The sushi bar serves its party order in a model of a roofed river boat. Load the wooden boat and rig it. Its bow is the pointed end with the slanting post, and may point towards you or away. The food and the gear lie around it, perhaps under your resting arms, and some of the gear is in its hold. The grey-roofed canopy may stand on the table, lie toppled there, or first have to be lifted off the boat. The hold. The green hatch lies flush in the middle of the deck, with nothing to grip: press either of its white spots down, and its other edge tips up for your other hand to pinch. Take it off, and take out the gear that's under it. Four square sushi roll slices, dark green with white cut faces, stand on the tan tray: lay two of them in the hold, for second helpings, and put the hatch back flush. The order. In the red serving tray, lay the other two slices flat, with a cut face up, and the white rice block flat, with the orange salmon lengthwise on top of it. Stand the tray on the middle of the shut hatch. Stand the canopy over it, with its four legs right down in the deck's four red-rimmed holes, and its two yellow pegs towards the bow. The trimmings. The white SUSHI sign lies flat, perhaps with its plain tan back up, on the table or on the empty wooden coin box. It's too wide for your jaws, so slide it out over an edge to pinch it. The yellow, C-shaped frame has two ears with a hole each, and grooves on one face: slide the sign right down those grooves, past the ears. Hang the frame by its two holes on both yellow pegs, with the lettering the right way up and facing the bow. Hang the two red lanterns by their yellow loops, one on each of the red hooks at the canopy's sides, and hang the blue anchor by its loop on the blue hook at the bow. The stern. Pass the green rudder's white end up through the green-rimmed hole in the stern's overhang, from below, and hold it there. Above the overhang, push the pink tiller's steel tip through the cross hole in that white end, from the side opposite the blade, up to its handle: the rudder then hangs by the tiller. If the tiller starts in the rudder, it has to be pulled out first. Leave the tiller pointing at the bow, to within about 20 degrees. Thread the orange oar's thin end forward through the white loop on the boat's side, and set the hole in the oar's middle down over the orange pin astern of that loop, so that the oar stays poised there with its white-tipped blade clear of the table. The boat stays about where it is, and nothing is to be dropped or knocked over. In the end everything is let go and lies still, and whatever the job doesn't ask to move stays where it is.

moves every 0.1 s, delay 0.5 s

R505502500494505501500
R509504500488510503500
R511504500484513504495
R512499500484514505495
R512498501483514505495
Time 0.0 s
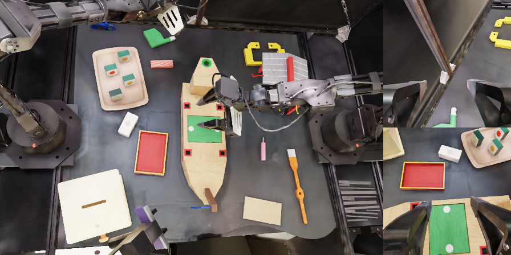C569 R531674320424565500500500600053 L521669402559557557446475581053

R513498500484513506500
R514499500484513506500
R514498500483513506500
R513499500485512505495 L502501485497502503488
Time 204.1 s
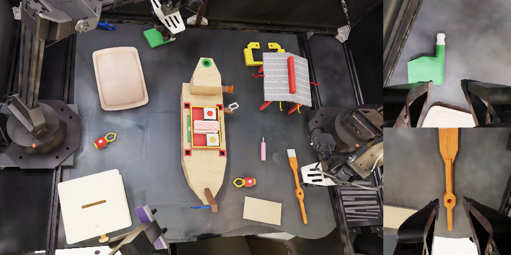C569 R623704283500600501600500510032 L508699399503600503448499585035

L498500504
L498501503
L498501503
L498501503
L499501502
L498500502
hold
L498500503
L499500502
L498500502
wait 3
L509511507500502499500
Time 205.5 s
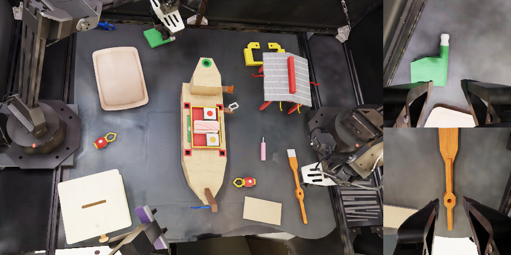C569 R623704283500600500600500510032 L507699400503600503447499585035

L518520511500504498500
L516519509500504498500
L513519507500503498500
L512518507501502498500
L512518506
L508511504
L504510500500501499500
L501509498499501500500
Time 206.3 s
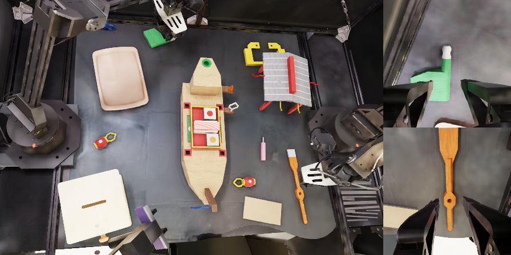C569 R623704283500600500600500510032 L511705404504600503450499587035

L500511497
L500511496
L499510496
L499509495
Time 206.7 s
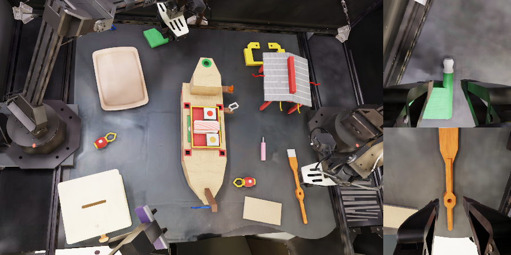C569 R623704283500600500600500510032 L513710406505600504451499587035

L498507494
L498505494
L499502496
L501500498500500500500
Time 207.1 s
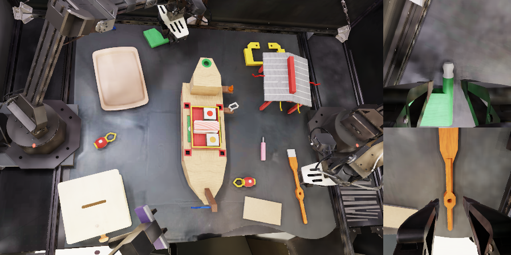C569 R623704283500600500600500510032 L514713406506600504452499588035

hold
hold
L501499498
L501499498
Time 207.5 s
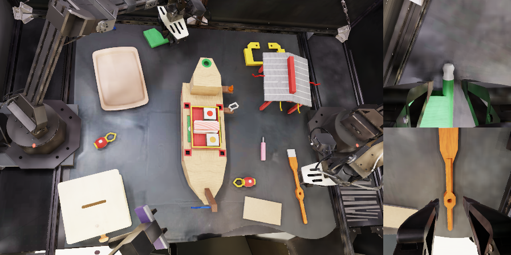C569 R623704283500600500600500510032 L514714406506600504452499588035

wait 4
L500499499500500500465
L500499499500500500465
L499500499500500500478
L500500499500500500487
L499500499499500501487
L499499499499500500487
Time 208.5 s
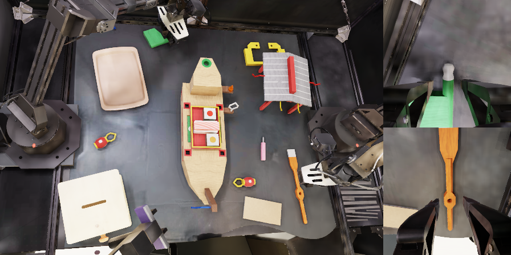C569 R623704283500600500600500510032 L514714406506600504452499588029

hold
hold
hold
hold
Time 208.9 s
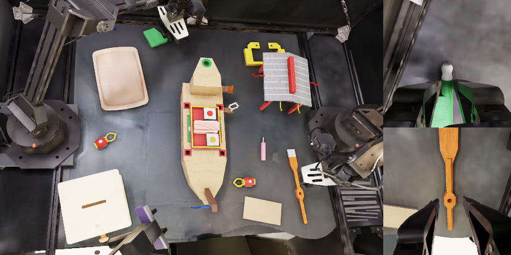C569 R623704283500600500600500510032 L514714406506600504452499588014

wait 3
R502511501
R503520502500501499500
R506526504
R506523505
R506520505
R506518504
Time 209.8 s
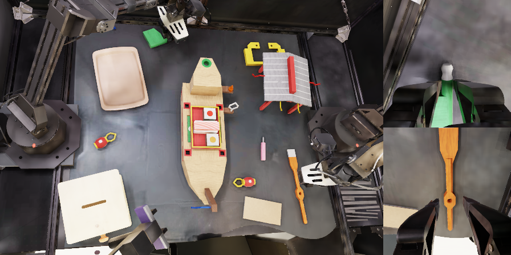C569 R623704283500600500600500510032 L514714406506600503452500588014

R505515504
R504513504
R505512503
R504508503
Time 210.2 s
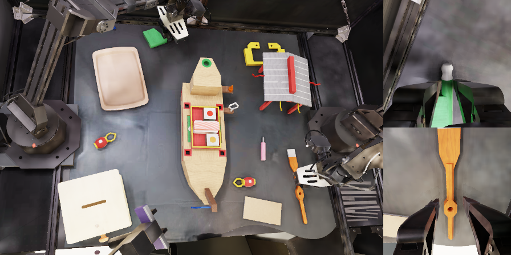C569 R623711283500600500600500509032 L514714406506600503452500588014

R505505504
R503502503
R501500500
R499500499
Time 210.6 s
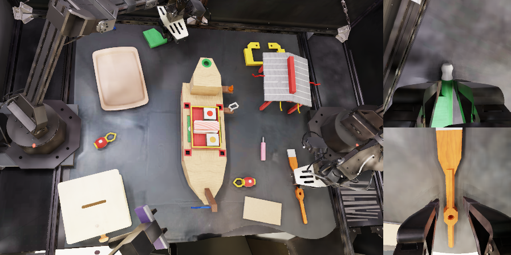C569 R623715283500600500600500509032 L514714406506600503452500588014

hold
hold
hold
hold
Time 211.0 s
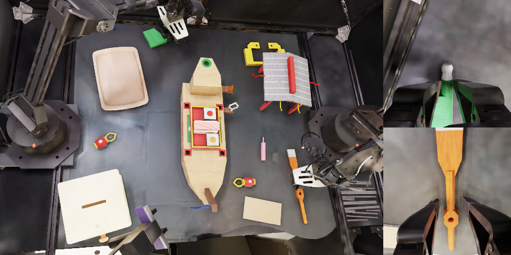C569 R623716283500600500600500509032 L514714406506600503452500588014

hold
hold
R500500500500500501467
R500500500500500501467
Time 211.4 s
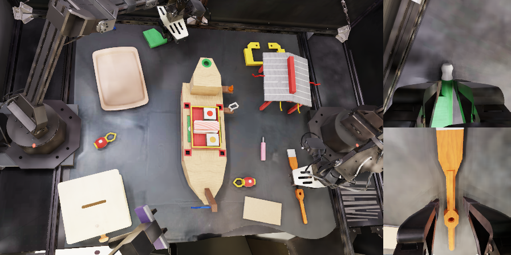C569 R623716283501600500600499509032 L514714406506600503452500588014

R500500500500500501481
R501500500500500500491
R500500500500500500491
R501500500500499500491
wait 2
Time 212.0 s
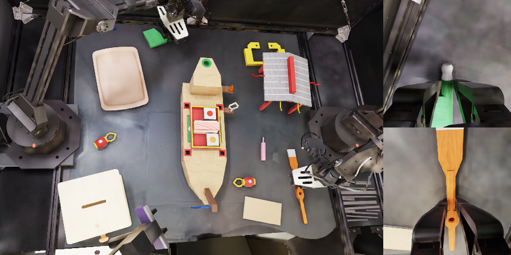C569 R623716283501600501600499509010 L514714406506600503452500588014

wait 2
R499481502 L499485495
R496462503 L497470490501500499490
R487452514500500502491 L504457486504499493490
R477452525501501503491 L511455481506498487490
R473455537502502504491 L518459480507497482490
R473456543503502504491 L522461482507496480490
R480461541504502504491 L519472484506496482490
R485467537504502503491 L517479486505497484490
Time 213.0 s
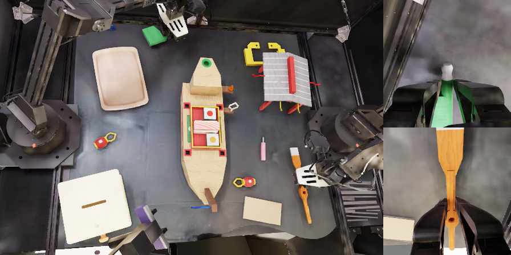C569 R623708284501600501599499511010 L513708405507600504452500588014

R489471534503502502491 L516482487505497485490
R492480523502502502491 L510490490503498491490
R491481524502503502491 L511493489503498491490
R489479527503502502491 L513494489503498489490
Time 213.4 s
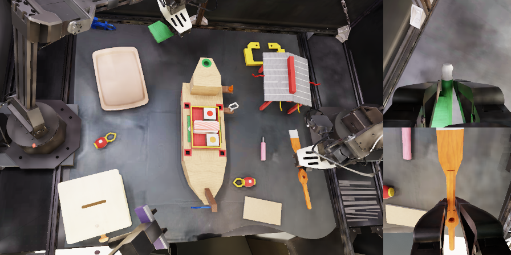C569 R614693295498600503599502510010 L519693400526595515449501586014

R487475534504503502491 L516490487504498487490
R490482524503503502491 L511495490502499491490
R487485524503504502491 L511496490503498491490
R482486529503504502491 L512496489504498489490
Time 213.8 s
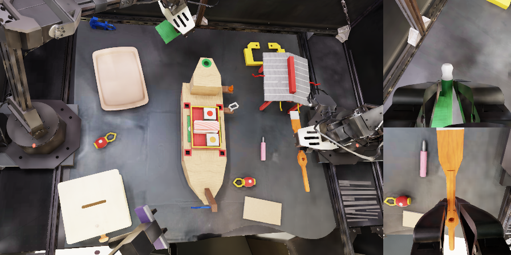C569 R611685305496600506600504509010 L524687397540589522446503584014

R478484536504505501491 L515494488505498487490
R475489537504506500491 L514496487505497487490
R473492535503506500491 L513498488505496487490
R472495536503506501491 L512499489505496487490
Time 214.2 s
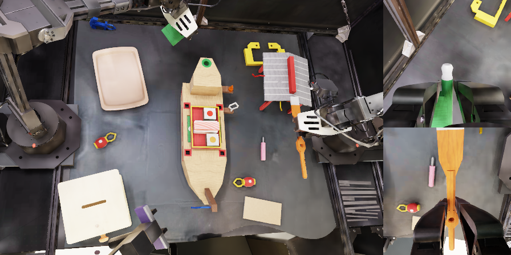C569 R607678313495599509600505507010 L528683395551582527445507583014

R480495525502504501491 L508501491503498492490
R482497526502503501491 L505502493504497493490
R479497531503503501491 L503503493505495492490
R477498539503505501491 L504504492506494490490
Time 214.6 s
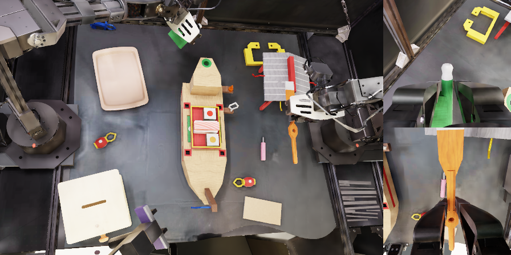C569 R600674324495599512600505502010 L533680392561571535443510581014

R484499528503504501491 L503504493504496493490
R486498529503504501491 L499505494505496494490
R485500533503504500491 L496505495506494493490
R483500542503505500491 L494505494507492492490
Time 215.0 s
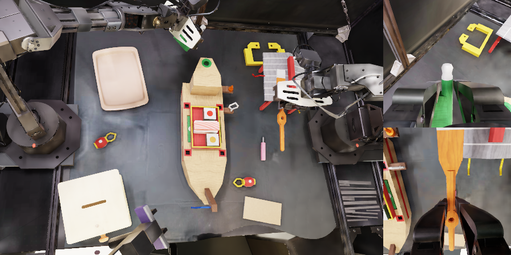C569 R592674332496599514600505498010 L535678390567561542440512579014

R488499531502504501491 L496505494505495495490
R488500531502503501491 L492506496506494496490
R487501534503502501490 L488505497507493495490
R485503542503502500490 L485506496508492494490
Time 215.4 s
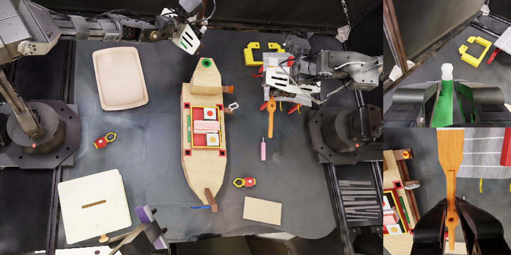C569 R587675342497599517600504494010 L536678389570551550437513576014

R490500531503502500490 L490506496506495496490
R487504529503500500490 L487506498506494497490
R482507530503498500490 L482507499507492497490
R479511536504497499490 L479507498509490497490
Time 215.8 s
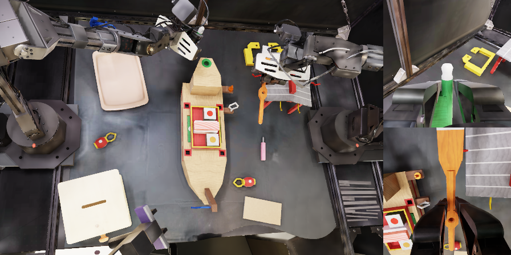C569 R582676352498598518600504491010 L534677387570540559432513572014

R477514534504495499490 L478508498510490498490
R474517529504492499490 L477512499510490499490
R471518526504491499490 L476516501510490499490
R480510519503495500490 L483517501507494501490
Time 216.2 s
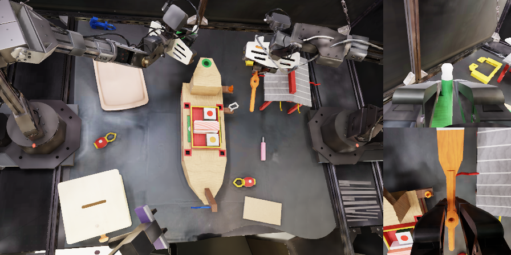C569 R578678361500598520599502490010 L531676387567531567427511568014

R490501512 L483523502509493501490
R496494507 L481528503511491500490
R498492506 L484526500509493501490
R498493506 L490527498507497502490
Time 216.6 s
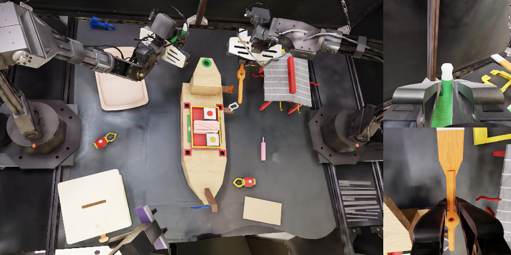C569 R569686371501597523600499499010 L522675387558517579419509558014

R498492506 L493527498505499501490
R498493505 L495527498505499501490
R498492506 L495526497504500502490
R499493505 L497523497503500502490
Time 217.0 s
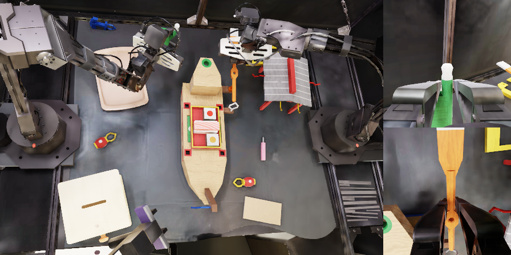C569 R566689373502597523600498502010 L517678389550505586413505550014

R499493506 L497521497502500502490
R499493505 L498519498502500502490
R499493505 L498518498502500502490
R499492506 L499517497503501501490
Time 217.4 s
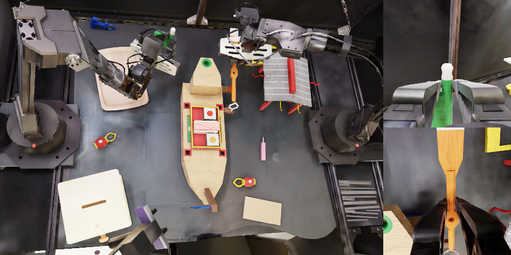C569 R565689373501597523600498502010 L515683389547498588412503547014

R499492506 L500515497
R499493506 L500512497
R499493505 L499510498
R499493506 L499510498
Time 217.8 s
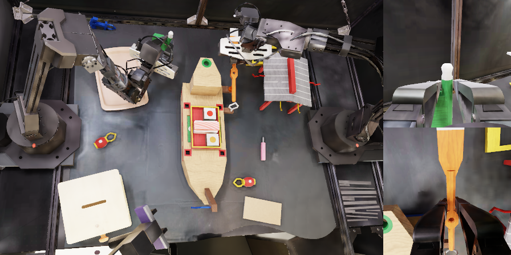C569 R565689373501597523600498502010 L514687389546495589411501546014

R499494505 L499509498
R499493505 L499510498
R500494505 L498510498
R499493506 L499510499
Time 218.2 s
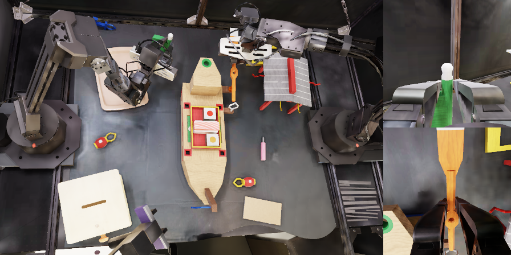C569 R565689373501597524600498502010 L514689389546492588411501546014

R499493505 L499510498
R499493505 L499509498
R499493506 L499510498
R499493505 L499510498
R499493505 L499509498
R499493505 L499510498
R499493505 L499510498
R499493505 L498510499
R499494505 L499509499
R499494505 L499516497499500503490
R500493505 L498523497499500504490
R499493505 L498521496499501504490
R499494505 L499520496499501503490
R499493505 L499520496
R499493505 L498521497
R499493506 L498519497
R499493505 L499518496
